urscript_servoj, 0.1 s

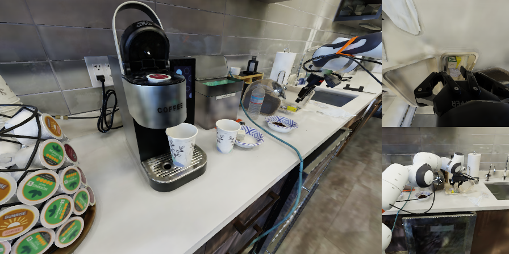R joints -29 56 -10 -53 21 121 -46, 714 -445 76, 26 1 -97, -6 100 0, 48. Camera 333 618 379, 72 -49 -50, -55 -84 3
servoj([-0.5056, 0.9710, -0.1684, -0.9242, 0.3605, 2.1128, -0.8044])
rq_move(117)

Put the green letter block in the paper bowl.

servoj([-0.5100, 1.0029, -0.1575, -0.9060, 0.3670, 2.1320, -0.8238])
rq_move(118)
